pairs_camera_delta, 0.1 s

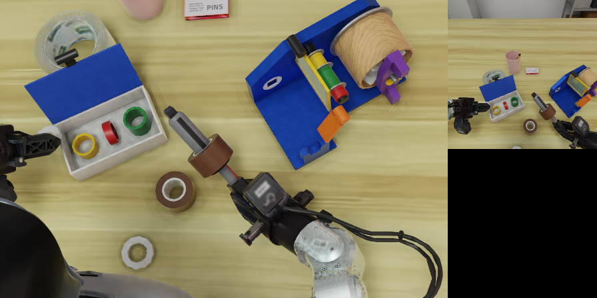R 25 55 849, -57 -39 72, -70 69 -18, 20. L -247 -11 882, 50 -15 85, 86 8 -50, 45. Camera 877, -14 -30 -94

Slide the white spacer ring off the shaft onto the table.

R: position x=+0 y=+0 z=+0 rotation rx=-0.1 ry=+0.0 rz=+0.0 grip=-20 | L: position x=-18 y=+3 z=+14 rotation rx=+4.3 ry=-5.5 rz=-0.7 grip=-3
